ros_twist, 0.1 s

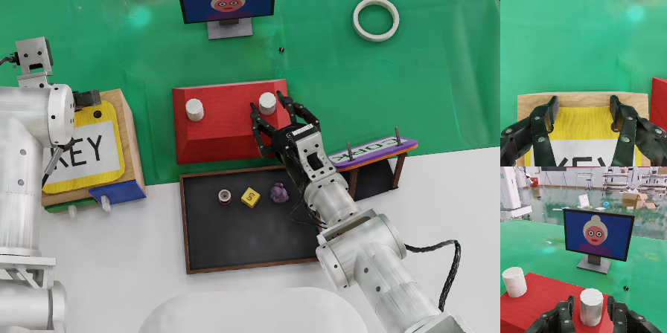R 575 -79 88, 83 29 -47, 33 -94 0, 47. L 596 271 151, 38 4 -92, 8 -100 0, 66. Camera 139 1 1314, 25 -3 -97, -11 -99 0

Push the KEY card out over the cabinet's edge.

right_twist: {linear: {x: 0.000, y: 0.000, z: 0.000}, angular: {x: 0.00, y: 0.00, z: 0.00}}
right_gripper: {position: 0.048}
left_twist: {linear: {x: -0.027, y: -0.005, z: 0.000}, angular: {x: 0.00, y: 0.01, z: -0.08}}
left_gripper: {position: 0.066}
